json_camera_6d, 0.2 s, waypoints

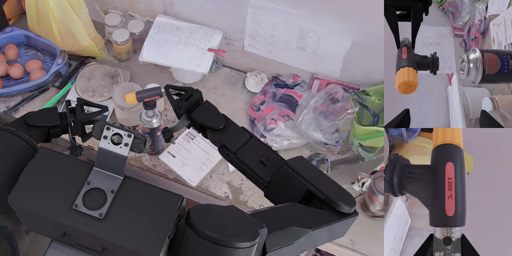R -56 -92 1384, -70 -56 44, -15 -50 -86, 20. L -223 -28 1406, 95 -16 27, -13 61 79, 59. Camera 1403, 0 -53 -85
{"right": {"position": [-0.056, -0.092, 1.384], "rotation": [-0.700, 0.663, -0.265, -0.146, -0.497, -0.855], "gripper": 0.020}, "left": {"position": [-0.223, -0.028, 1.406], "rotation": [0.290, 0.780, -0.554, -0.125, 0.605, 0.786], "gripper": 0.059}}

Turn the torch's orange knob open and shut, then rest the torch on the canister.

{"right": {"position": [-0.058, -0.084, 1.395], "rotation": [-0.693, 0.667, -0.274, -0.150, -0.505, -0.850], "gripper": 0.000}, "left": {"position": [-0.226, -0.022, 1.410], "rotation": [0.297, 0.768, -0.568, -0.132, 0.622, 0.772], "gripper": 0.060}}
